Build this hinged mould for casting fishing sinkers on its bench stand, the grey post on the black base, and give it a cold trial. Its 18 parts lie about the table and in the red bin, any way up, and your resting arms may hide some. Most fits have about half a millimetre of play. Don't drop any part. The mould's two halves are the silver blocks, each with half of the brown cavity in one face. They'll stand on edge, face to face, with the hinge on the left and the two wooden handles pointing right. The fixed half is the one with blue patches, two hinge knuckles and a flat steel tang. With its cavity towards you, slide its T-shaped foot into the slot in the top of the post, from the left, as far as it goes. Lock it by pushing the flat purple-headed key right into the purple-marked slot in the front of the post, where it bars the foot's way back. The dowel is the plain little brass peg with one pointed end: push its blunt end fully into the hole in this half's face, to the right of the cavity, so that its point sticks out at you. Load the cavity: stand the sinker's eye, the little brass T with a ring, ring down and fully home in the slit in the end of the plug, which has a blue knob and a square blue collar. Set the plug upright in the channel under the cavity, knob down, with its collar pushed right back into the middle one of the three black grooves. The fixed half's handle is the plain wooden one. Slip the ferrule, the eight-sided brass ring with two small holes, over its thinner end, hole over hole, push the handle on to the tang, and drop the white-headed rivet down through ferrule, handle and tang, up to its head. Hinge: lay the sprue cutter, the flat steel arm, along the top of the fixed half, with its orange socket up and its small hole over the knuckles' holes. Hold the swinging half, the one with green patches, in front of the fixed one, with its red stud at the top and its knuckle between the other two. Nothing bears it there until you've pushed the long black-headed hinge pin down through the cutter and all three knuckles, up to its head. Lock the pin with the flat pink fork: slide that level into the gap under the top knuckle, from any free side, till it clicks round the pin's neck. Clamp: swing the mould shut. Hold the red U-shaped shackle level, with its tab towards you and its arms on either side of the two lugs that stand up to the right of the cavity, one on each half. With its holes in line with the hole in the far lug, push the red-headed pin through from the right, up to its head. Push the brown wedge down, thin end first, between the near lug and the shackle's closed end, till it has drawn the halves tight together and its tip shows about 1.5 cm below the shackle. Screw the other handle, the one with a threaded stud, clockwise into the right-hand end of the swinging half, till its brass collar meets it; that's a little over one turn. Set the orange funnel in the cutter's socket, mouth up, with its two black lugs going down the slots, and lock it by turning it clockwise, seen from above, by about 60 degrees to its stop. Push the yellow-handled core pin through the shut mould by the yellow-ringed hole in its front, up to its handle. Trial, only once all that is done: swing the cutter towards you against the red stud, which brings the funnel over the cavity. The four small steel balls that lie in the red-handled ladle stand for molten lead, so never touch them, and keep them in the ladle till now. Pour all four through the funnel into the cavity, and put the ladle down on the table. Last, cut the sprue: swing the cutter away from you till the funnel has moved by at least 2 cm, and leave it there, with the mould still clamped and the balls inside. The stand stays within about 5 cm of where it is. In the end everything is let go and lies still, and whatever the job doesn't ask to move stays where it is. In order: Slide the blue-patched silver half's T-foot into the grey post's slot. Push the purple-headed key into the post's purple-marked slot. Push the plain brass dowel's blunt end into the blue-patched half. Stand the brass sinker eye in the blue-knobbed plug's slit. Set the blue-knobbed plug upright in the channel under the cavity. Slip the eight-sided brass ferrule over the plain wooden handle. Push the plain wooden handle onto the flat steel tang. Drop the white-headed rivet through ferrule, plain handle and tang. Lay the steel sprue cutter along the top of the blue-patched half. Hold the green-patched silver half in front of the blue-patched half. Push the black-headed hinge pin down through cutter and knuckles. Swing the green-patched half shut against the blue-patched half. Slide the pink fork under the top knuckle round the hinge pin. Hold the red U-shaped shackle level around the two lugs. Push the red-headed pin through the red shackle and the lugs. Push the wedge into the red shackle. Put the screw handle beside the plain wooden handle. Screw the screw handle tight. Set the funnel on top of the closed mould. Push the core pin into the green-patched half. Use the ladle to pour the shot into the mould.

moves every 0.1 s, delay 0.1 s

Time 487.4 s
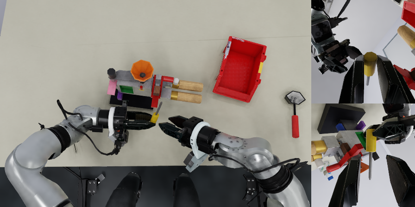C575 R499663284429557540430448450031e563652237 L496671284600501494505550587015e430643259

R491510508499500497500
R493508506
R495507505
R495507504
R494506504
